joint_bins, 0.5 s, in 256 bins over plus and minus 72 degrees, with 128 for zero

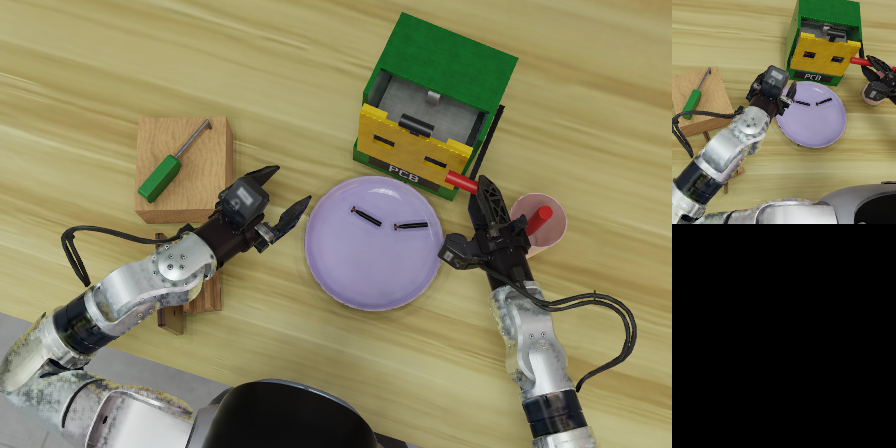R joints -25 -49 35 -2 -29 1 4, 380 -104 161, 85 49 -17, -22 4 -97, 25. L joints -5 57 -4 -43 -68 38 17, 300 116 195, 85 -42 -33, 44 90 -1, 50. Camera 73 -18 978, 25 8 -97, 31 -95 0

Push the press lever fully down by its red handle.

128 129 129 131 126 126 125 75 128 131 126 129 127 125 129 151
